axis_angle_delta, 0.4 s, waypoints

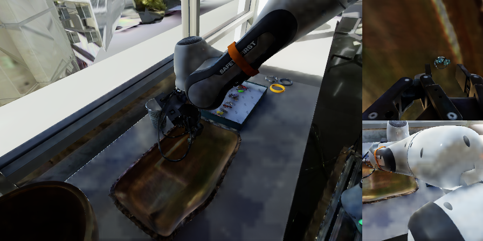R 549 188 58, 0 0 -100, 94 -34 0, 39. Camera 203 568 574, 54 -53 -66, -72 -69 -4

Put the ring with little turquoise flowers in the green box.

position: 0.3 -0.1 -3.3; rotation: -0.90 0.43 0.07 0.2; gripper: 3.9
